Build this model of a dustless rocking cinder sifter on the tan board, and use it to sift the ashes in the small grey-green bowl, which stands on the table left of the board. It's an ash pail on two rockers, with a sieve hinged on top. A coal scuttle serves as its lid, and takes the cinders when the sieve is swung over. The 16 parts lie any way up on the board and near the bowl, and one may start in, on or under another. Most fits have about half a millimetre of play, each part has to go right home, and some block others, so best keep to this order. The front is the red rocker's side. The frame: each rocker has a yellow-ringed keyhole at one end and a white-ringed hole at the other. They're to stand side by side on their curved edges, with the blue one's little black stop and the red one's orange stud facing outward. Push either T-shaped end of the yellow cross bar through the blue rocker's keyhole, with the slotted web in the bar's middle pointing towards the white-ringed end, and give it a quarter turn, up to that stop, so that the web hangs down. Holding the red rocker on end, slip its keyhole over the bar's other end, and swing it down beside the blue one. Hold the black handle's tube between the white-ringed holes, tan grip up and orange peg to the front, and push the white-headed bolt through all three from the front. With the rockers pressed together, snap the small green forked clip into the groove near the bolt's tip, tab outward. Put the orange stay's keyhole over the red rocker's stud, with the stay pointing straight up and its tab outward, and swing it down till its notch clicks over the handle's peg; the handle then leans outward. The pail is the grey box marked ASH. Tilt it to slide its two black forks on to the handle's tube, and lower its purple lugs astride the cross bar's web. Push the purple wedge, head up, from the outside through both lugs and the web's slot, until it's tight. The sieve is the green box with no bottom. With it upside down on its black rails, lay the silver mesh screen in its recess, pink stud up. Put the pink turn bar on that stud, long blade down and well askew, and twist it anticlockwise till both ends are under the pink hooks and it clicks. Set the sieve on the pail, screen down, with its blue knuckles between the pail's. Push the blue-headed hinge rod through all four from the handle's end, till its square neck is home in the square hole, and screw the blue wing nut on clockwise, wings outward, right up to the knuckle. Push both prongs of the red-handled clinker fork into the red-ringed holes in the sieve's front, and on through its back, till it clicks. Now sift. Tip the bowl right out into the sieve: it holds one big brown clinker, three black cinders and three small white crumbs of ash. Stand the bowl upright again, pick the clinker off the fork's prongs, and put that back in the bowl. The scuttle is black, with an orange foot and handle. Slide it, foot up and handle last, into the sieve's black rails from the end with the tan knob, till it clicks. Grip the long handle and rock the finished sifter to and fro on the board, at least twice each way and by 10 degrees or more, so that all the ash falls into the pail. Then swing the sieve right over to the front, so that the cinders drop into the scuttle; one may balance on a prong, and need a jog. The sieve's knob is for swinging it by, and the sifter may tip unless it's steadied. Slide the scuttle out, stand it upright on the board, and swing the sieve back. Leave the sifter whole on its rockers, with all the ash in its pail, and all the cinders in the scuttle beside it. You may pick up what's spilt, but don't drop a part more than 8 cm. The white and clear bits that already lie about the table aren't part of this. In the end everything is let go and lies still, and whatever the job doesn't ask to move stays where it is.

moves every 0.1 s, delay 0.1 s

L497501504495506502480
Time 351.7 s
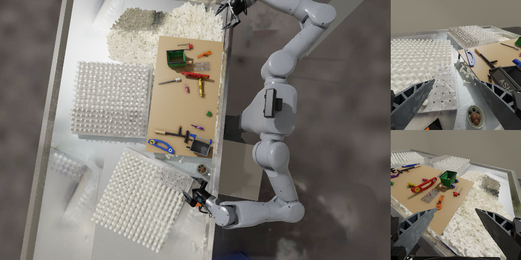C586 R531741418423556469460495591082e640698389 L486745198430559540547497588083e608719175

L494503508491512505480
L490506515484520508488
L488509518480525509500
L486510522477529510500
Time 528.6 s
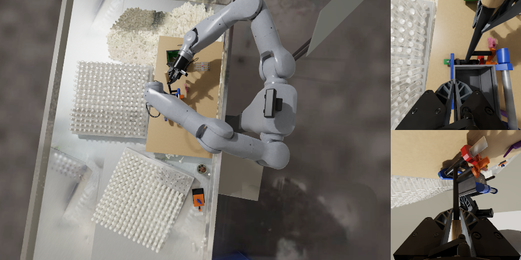C586 R461742331447520418575465443012e558684397 L456753309498599511600501508003e518673259

L502502506499501499498
L502502506
L502502505
L502501504
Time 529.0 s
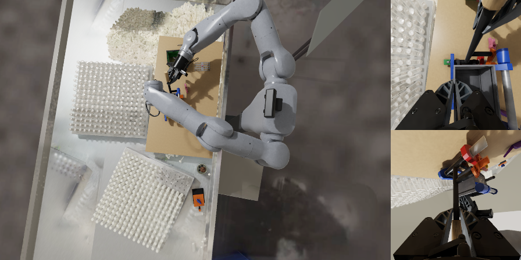C586 R461742331447520418575465443012e558684397 L455753310498599510600501508003e518674260

L502501504
L502501504
L503501504
L503501504
L502501504
L502501504
L502501504
L503501504
L503501504
L502501504
L502501504
L502501505499501500498
L503501506497501500498
L503502505
L502503504501501500498
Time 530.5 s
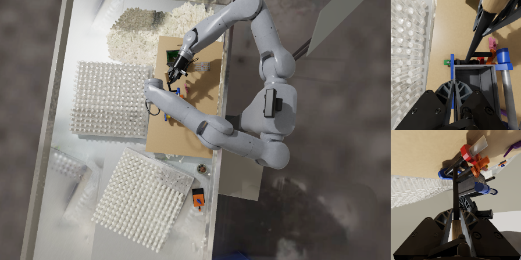C586 R461742331447520418575465443012e558684397 L455753310498600508600502508003e519675262

L502503503
L502503502503500499498
L502502501
L502502502
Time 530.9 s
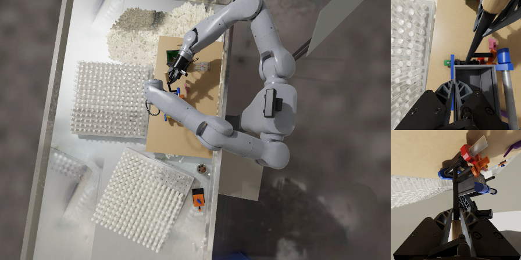C586 R461742331447520418575465443012e558684397 L455753310498599510600501508003e518675261

L502501502
L502501502
L502501502
L502501502
L502501502
L502501502
L502502502
L502501502
L502501502
L502501502
L502501502
L502503501504501500498
L503504500508501500498
L503505498510500500498
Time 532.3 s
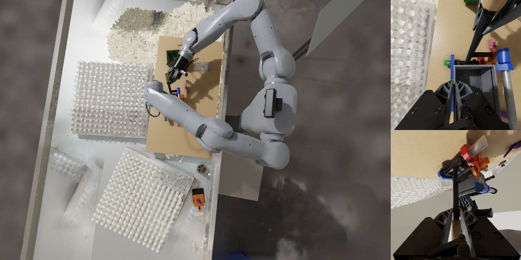C586 R461742331447520418575465443012e558684397 L455754310497599514600501508003e518674258

L503505498510500500498
L503505498509501500498
L503505497509501500498
L503506496509500500498
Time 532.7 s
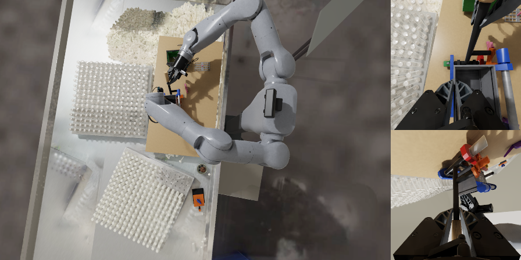C586 R461742331446520418575465443012e558683397 L456755309497596527600501508003e517671247

L503506496509500501498
L502504498505500500498
L502504499
L502504500
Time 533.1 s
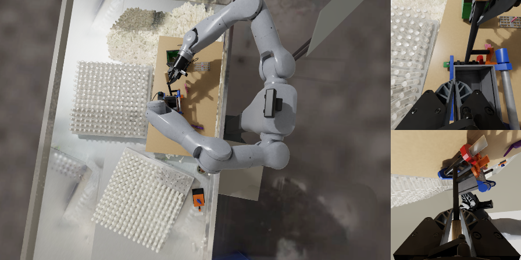C586 R461742331447519418575466443012e558683397 L456755308496593536600501509003e516670240

L502504500
L502504500
L502504500
L502504500
L502504500
L502504500
L502504500
L502504500
L502504500
L502504500
L502504500500501500518
L502504500500501500518
L502503499500500499513
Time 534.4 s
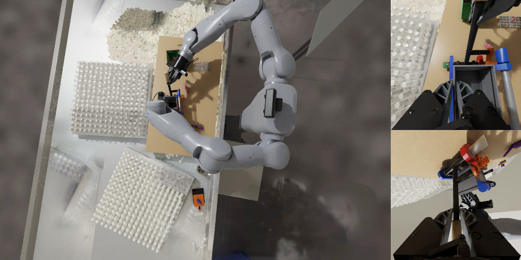C586 R461742331447519418575465443012e558683397 L456756308496593536600501508012e516671240

L500501498
L499501498
L499501499
L500501499
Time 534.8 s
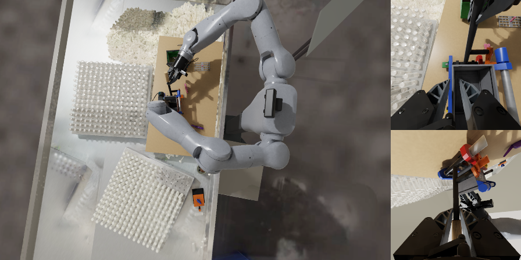C586 R461742331447519418575465443012e558683397 L456756308497593537600501508019e516671240

hold
hold
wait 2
R500500500500500500540
R500500500500500500540
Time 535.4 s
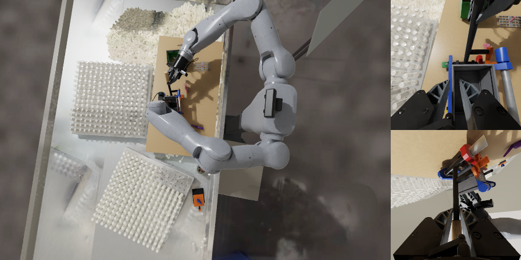C586 R461742331447520418575465443016e558684397 L456756308497593536600500508019e516671240

R499499500499500501540
R499497501499500501522
R498497501500500501509
R497496502
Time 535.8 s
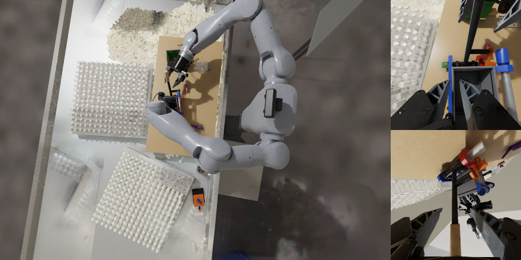C586 R462743330448520417575464444061e558684397 L456756308497593536600500508019e516671240

R497496502
R498496501
R498496501
R498497501
R498497501
R498497501
R498497501
R498497501
R498497501
R498497501
R499498501
hold
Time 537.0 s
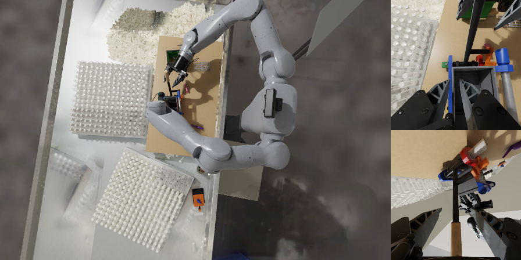C586 R462743331447520417575465444062e558684397 L456756308497593536600500508019e516671240

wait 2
R506497509 L500490496
R512496518 L500480492
R520494533 L500463485
R526491542 L501454479
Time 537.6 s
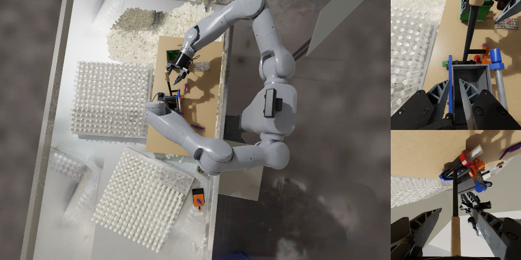C586 R465742335448520417576466444062e562683399 L457751306497593536600500508019e518668237

R528487514507490501500 L502460460501498502500
R529485480514479502500 L503471445502496502500
R528489454520471504500 L505480435503495501500
R527498445523469504500 L507482435504495501500e525494443
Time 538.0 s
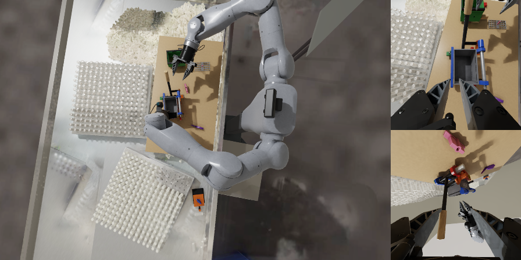C586 R475738339460528413583471453062e569681401 L458739292495593537599501510019e523660227

R527505445524468505500 L507486441504495501500e524499448
R529509450524468505500 L506487449504496500500
R528513457524468506500 L505490463503498500500
R527515462525468507500e471467452 L502492473502498501500
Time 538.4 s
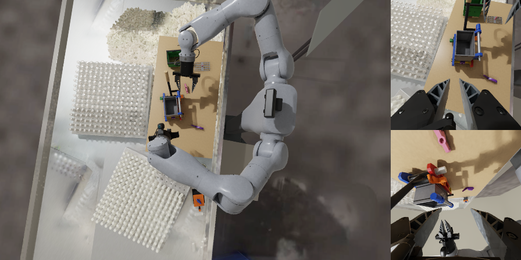C586 R488741317499559419599490492062e556667388 L461734266492591541599501516019e533659207

R523518468525468509500e474469448 L502495487
R521518471524468510500 L501497496
R517519473523469512500
R514519474523469513500
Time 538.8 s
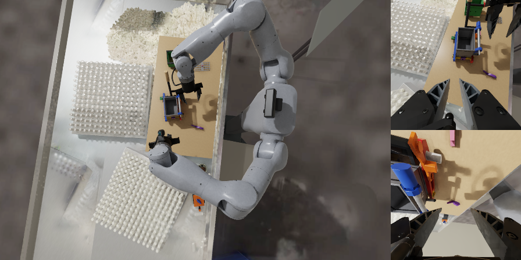C586 R496748306519584449594499533062e547656368 L461732261491590542598502518019e536659203

R510517473522469514500
R506516471521468516500
R503516466518468518500
R502515462516468518500
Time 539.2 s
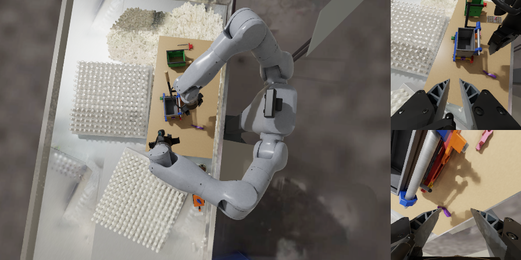C586 R498754295512598484571502570062e543650347 L461732261491590542598502518019e536659203

R503514460514472517500
R503512460511475516500
R503510469507481512500
R503508477505486508500
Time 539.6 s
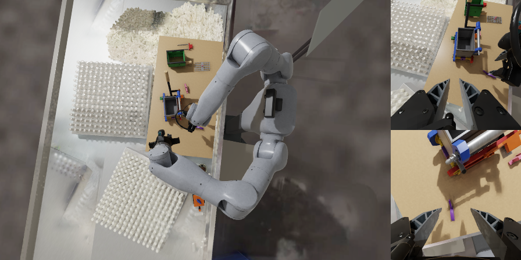C586 R497759280490600502539502592062e545647327 L461732261491590542598502518019e536659203

R502505489503493504500
R502502496
hold
hold
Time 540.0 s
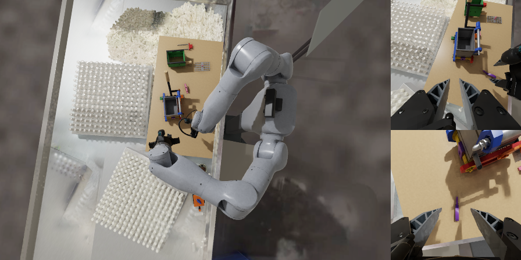C586 R498760276485599504531501595062e546648322 L461732261491590542598502518019e536659203

hold
R500506500500500500460
R499510501500500500460
R500514502500499500474
R500514502500499500493e488509505
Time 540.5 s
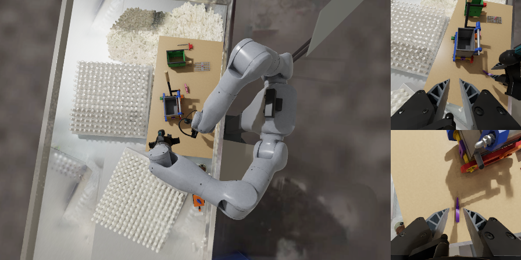C586 R497762276484599504530501595026e545649322 L461732261491590542598502518019e536659203

R501514502e487511506
R502513500
R500515500
R498518501501499500500
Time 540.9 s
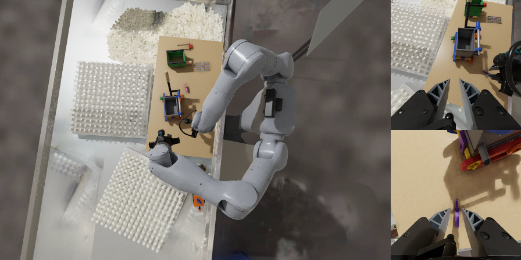C586 R497767276484599504529501596023e541652323 L461732261491590542598502518019e536659203

R498516501e487513503
R499513501e487513507
R501508499
R500503499
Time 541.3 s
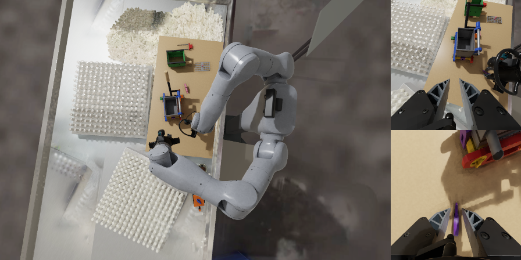C586 R497773277484599505528500596023e537656323 L461732261491590542598502518019e536659203

hold
hold
hold
R500500500499501500478
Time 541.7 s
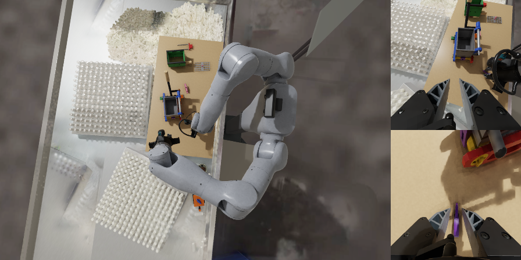C586 R496773277484599505529500596023e537656323 L461732261491590542598502518019e536659203

R500500500499501500478
R501500500500500500491
hold
hold
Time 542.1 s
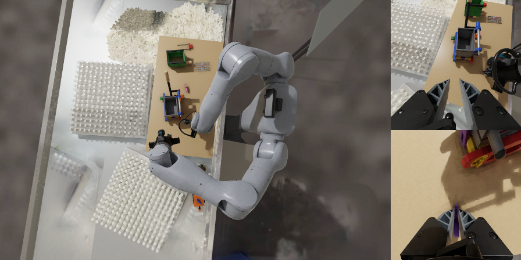C586 R496773276484599504529501596004e537656324 L461732261491590542598502518019e536659203

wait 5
R500492501
R500483501499501499497
R493469506496507499497
R488460512493512498497
R479454522488520497497
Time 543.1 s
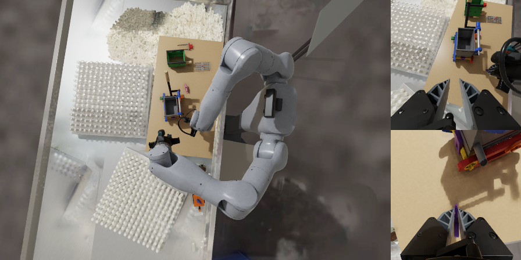C586 R496765278486599503534502594004e539653329 L461732261491590542598502518019e536659203

R473451528484527496497
R468452534482531495497
R467455536482532495497
R467462537482533495497
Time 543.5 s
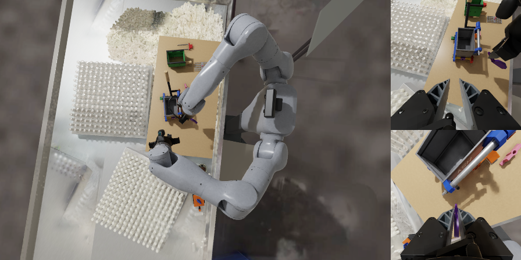C586 R488748289492599486566516573004e543649346 L461732261491590542598502518019e536659203

R468467537482532495497
R472476533484528495497
R475482529486525496497
R483491522490518497497
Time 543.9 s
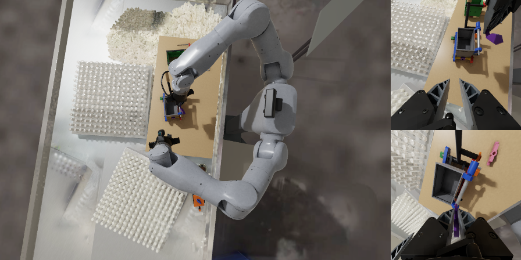C586 R477736301490594467591522535004e547651362 L461732261491590542598502518019e536659203

R487496517493513498497
R492499509496507499497
R495500505498503500497
R498500502e501498497
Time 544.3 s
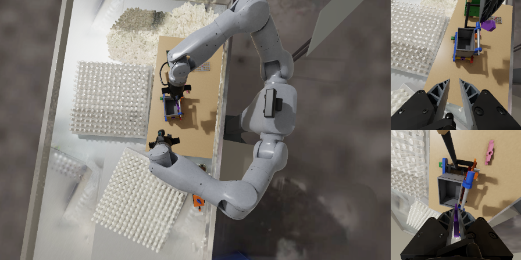C586 R473735306487591461596522520004e548653367 L461732261491590542598502518019e536659203

R498500502e501497497
R498499502
R498499501
hold
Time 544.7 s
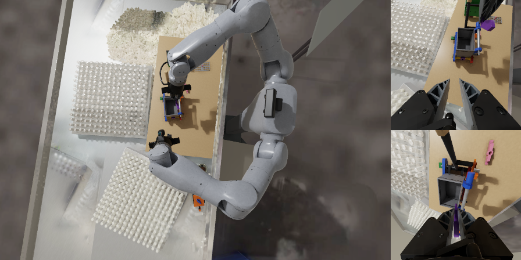C586 R473735306487591461596522519004e548653366 L461732261491590542598502518019e536659203

R498499501
R498499501
R498499501
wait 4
L504500507507500503508
L508499515514501505508
L516498524525503509505
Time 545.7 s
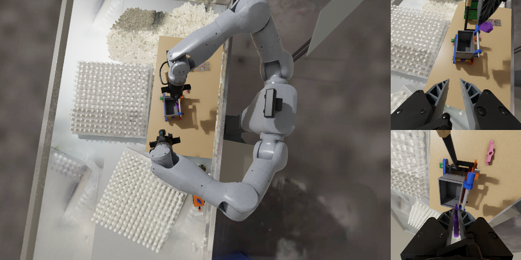C586 R473735307487591461596522519004e548652366 L462732263489587548598503517024e537661199

L520497532532503512500
L526498536537503512500
L527499537538504512500
L525500533534503511500
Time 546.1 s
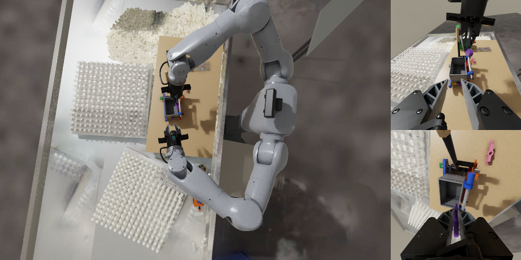C586 R473735307487591461596522519004e548652366 L469730277479553582598515516027e544674184

L522502528529503509500
L517502521521502506500
L512505514515501504500
L506502507508501502500
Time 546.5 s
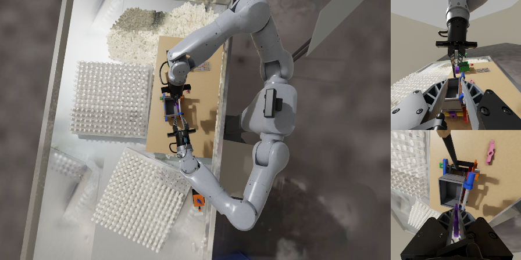C586 R473735307487591461596522519004e548652366 L477729288477516596596521519027e545685179

L502505502
hold
hold
hold
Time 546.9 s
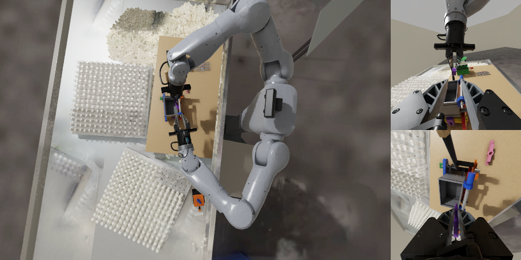C586 R473735307487591461596522519004e548652366 L478729289478512597596521519027e543686180

hold
L497501512499499500500
L494501524498499500500
L496502529
L496504527
L496504519
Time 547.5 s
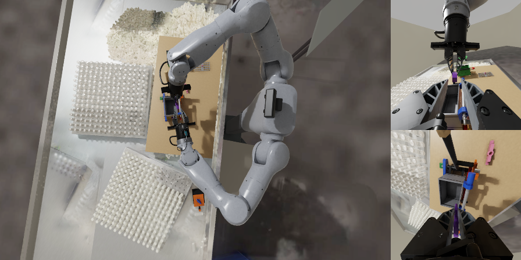C586 R473735307487591461596522519004e548652366 L476730296477513596596521520027e539684184

L497503513
L498501506
L499500502
hold
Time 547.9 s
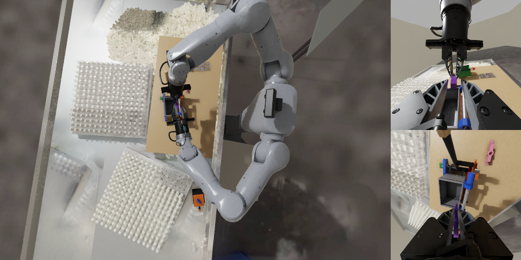C586 R473735307487591461596522519004e548652366 L475731302478513597596521519027e534684188

hold
L499500500499500500473
L500500500499500500473
L500499500500500500486
